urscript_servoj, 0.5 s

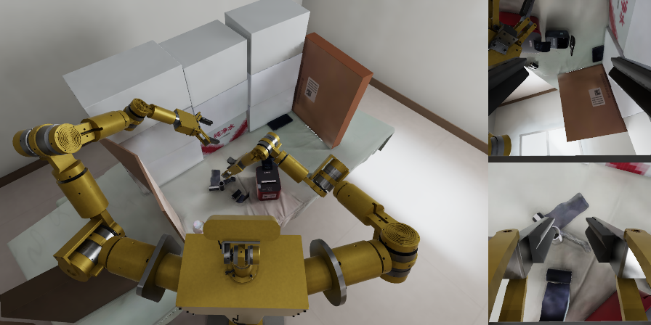R joints -26 97 49 -56 35 80 0, 505 102 145, 30 43 -85, 82 -57 0, 38. L joints -69 74 94 -100 -32 -37 93, 562 139 382, 35 -56 -75, 92 35 17, 90. Camera -193 -15 1255, 56 2 -83, 2 -100 -1
servoj([-0.4534, 1.6901, 0.8553, -0.9748, 0.6106, 1.3901, -0.0032]) # right
rq_move(149) # right
servoj([-1.2046, 1.2854, 1.6423, -1.7433, -0.5581, -0.6414, 1.6216]) # left
rq_move(2) # left

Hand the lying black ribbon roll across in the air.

servoj([-0.4958, 1.7208, 0.8826, -0.9254, 0.5987, 1.3408, -0.3098]) # right
rq_move(147) # right
rq_move(0) # left
